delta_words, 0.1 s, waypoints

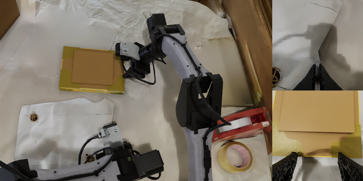R 93 826 501, -55 83 -1, -4 -2 100, 69. L 55 821 205, -11 83 55, 93 -10 35, 8. Camera 857, 14 89 44, 99 -16 0

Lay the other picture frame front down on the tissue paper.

R left 6 down 8 away 3 ccw 1 tipleft 7 open 1 L right 0 tipaway 0 close 8
